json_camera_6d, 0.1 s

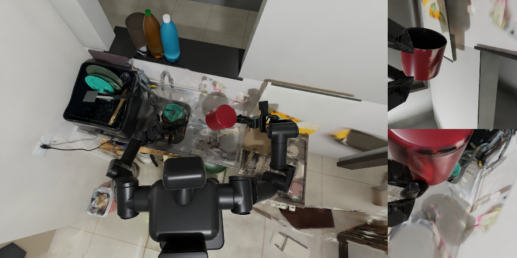R 269 -68 1192, -61 -19 77, 79 -26 56, 16. L -45 -50 1176, 90 -37 -23, -31 -20 -93, 41. Camera 1450, -1 -32 -95
{"right": {"position": [0.269, -0.068, 1.192], "rotation": [-0.096, -0.945, -0.312, 0.786, -0.265, 0.558], "gripper": 0.016}, "left": {"position": [-0.045, -0.050, 1.176], "rotation": [-0.294, -0.909, 0.295, -0.313, -0.200, -0.928], "gripper": 0.041}}

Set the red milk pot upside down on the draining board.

{"right": {"position": [0.289, -0.074, 1.205], "rotation": [-0.069, -0.973, -0.222, 0.845, -0.176, 0.506], "gripper": 0.000}, "left": {"position": [-0.055, -0.058, 1.191], "rotation": [-0.327, -0.925, 0.193, -0.162, -0.147, -0.976], "gripper": 0.040}}
